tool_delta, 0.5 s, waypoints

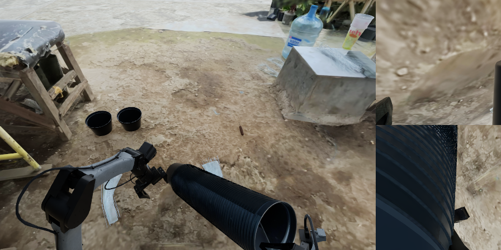R 215 555 111, -67 48 56, 28 87 -40, 6. L -117 803 388, 39 91 -9, 75 -27 60, 97. Camera 861, 2 71 70, 100 -3 0

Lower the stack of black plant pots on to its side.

R504469496512506502494 L505533511503494510501
